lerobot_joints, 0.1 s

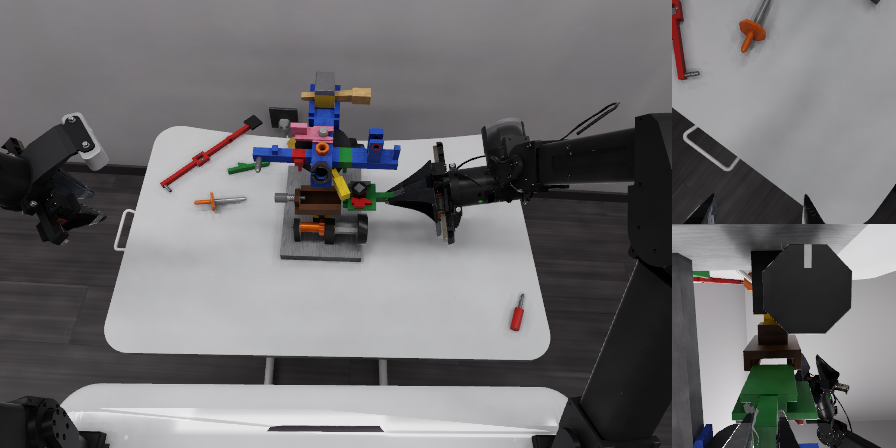R joints 6 120 65 -16 -70 109, 368 -104 124, 1 95 -31, -100 2 1, 10. L joints 19 84 63 -57 26 69, 303 318 189, 28 -37 -89, -81 -59 0, 43. Camera 0 -1 700, 48 -2 -88, 1 -100 3
{"right_j1.pos": 5.9, "right_j2.pos": 120.0, "right_j3.pos": 65.0, "right_j4.pos": -15.9, "right_j5.pos": -70.4, "right_j6.pos": 109.4, "right_grip.pos": 11, "left_j1.pos": 18.5, "left_j2.pos": 84.0, "left_j3.pos": 63.3, "left_j4.pos": -57.0, "left_j5.pos": 26.5, "left_j6.pos": 69.3, "left_grip.pos": 49}

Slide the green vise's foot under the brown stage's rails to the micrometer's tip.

{"right_j1.pos": 5.8, "right_j2.pos": 119.9, "right_j3.pos": 64.5, "right_j4.pos": -14.9, "right_j5.pos": -70.2, "right_j6.pos": 109.8, "right_grip.pos": 0, "left_j1.pos": 18.5, "left_j2.pos": 84.0, "left_j3.pos": 63.3, "left_j4.pos": -57.0, "left_j5.pos": 26.5, "left_j6.pos": 69.3, "left_grip.pos": 51}
